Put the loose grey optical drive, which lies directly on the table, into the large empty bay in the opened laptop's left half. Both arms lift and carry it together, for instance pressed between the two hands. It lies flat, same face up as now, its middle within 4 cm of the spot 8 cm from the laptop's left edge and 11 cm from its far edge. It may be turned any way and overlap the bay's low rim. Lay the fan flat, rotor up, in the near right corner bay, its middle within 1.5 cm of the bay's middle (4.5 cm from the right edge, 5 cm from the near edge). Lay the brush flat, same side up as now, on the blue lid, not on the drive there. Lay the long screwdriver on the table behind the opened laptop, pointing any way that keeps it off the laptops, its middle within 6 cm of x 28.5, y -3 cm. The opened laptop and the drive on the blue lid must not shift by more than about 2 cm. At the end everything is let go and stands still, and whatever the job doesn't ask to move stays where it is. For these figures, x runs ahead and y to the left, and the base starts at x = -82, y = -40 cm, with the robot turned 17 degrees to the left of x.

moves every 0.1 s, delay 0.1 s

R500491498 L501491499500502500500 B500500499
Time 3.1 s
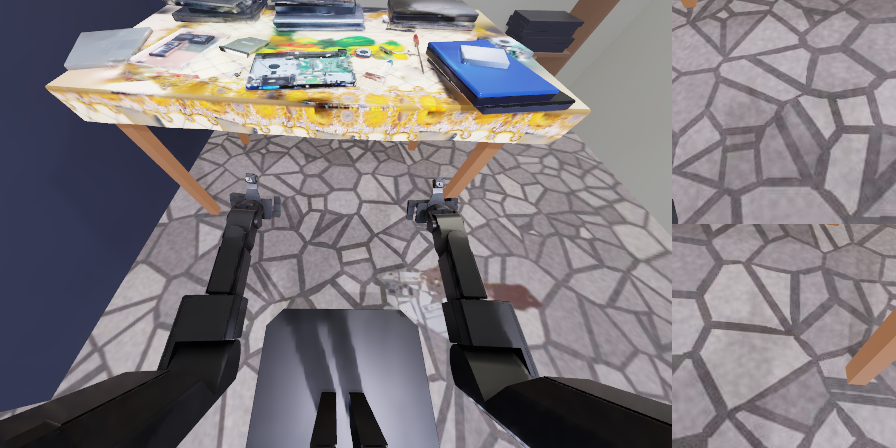C561 R578631347512556582599485496099e580606230 L437629350492554583599515500099e430604233

R501482495499498500500 L503481499500504500500
R501461493499497501500 L503461497501508500500
R503447491499497501500 L502449495500510500500
R507436490501496500500 L500438494502511501500
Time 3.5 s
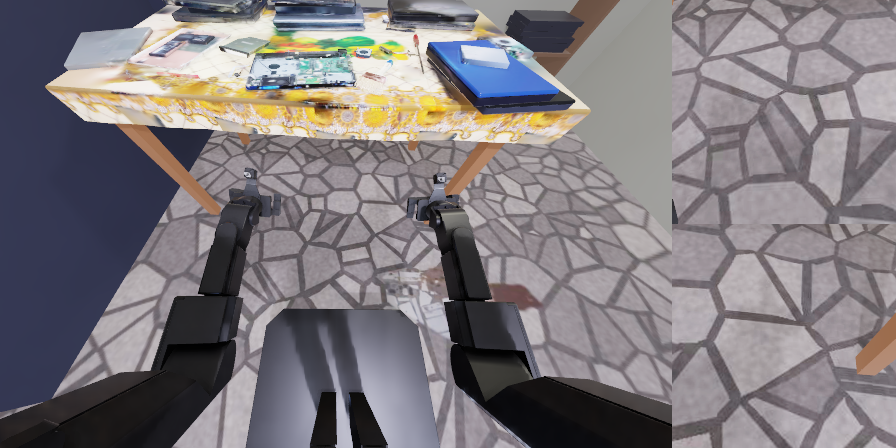C561 R575621345507560579599488500099e581605230 L440620348501558581599512490099e427603233

R508434489501496499500 L502434496503512500500
R507432490501496499500 L501434496503511501500
R505430492502496500500 L500431498503511501500
R506429492502496500500 L502430498503511500500
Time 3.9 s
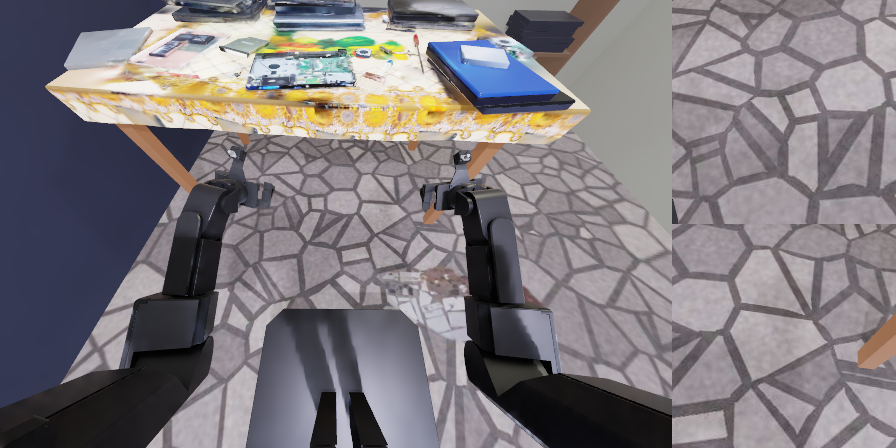C561 R576597339500566575599492508099e588602234 L444597344520561577595508469099e416598237

R505432490501496500500 L500432498503511501500
R506432490502496499500 L502434499503511501500
R505432490502496499500 L501435500503511501500
R506433489501496499500e577445526 L503435502502512500500
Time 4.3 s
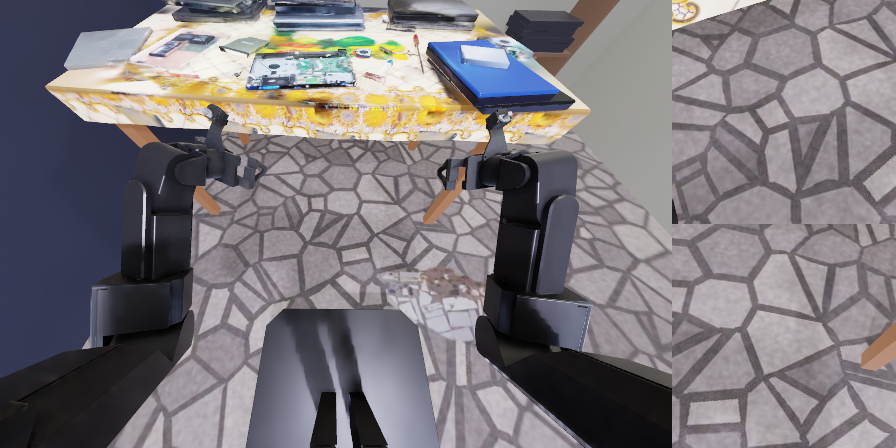C561 R576577335494569572599493515099e601592242 L447577342534561571588505454099e408590246

R505434488501496500500e610409523 L501436504502512501500e462457535
R512439483498494491500 L503436506502512501500e459448536
R505438483499493493500 L501443505500513504500
R495441485499493499500e544410513 L505442510500513501500
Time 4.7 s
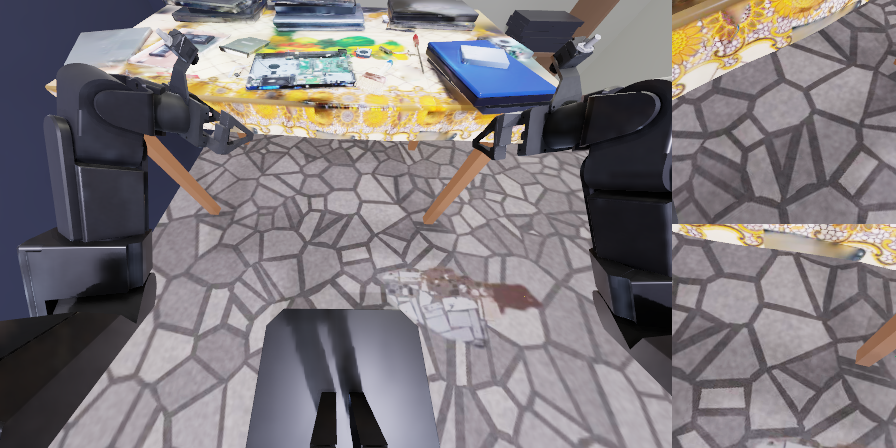C561 R579552331488570570598498519099e629562250 L449552342548561563577505436099e397574260

R499444483498494497500e536412505 L505444514498513500500e482446538
R508440484499496495500 L503444516498513500500e478436533
R503442485498494498500 L495445517498511504500
R502445486498495499500e512436490 L500447516497511501500
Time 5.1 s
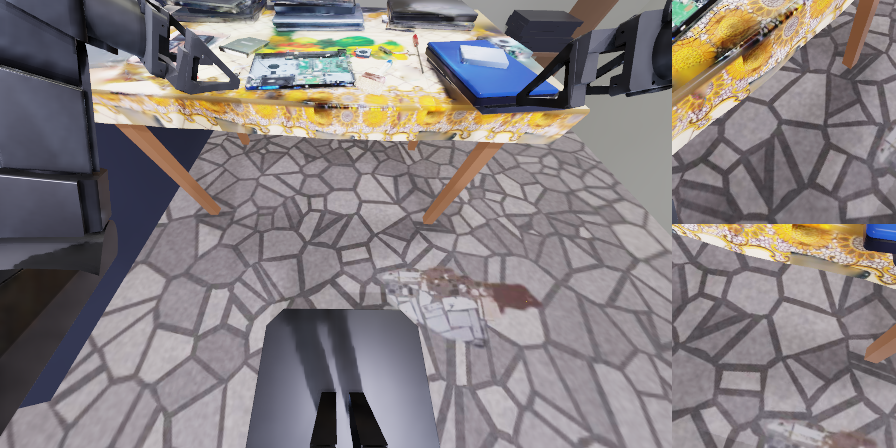C561 R576527323479575563595500532099e641529252 L455527345563563546558502419099e390550275

R507447488498498499500e509438486 L502449516497511500500e490432520
R511459493499500499500 L496462514498506501500e491444511
R509471497499500500500 L491473513498502502500
R504490498e501485493 L496488507
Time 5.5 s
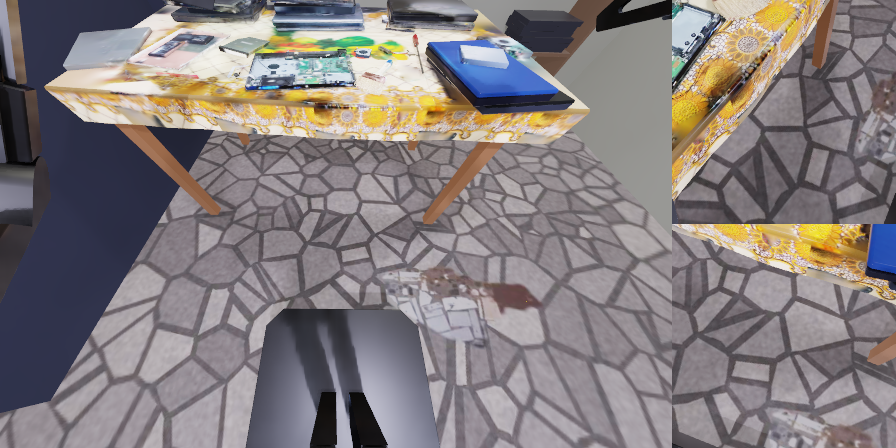C561 R577513320477576560594501535099e643514250 L455512349567564537548500412099e388533281

R506494501 L497498506
R505501500 L499499503
R503500500
R503500500 Le498496498
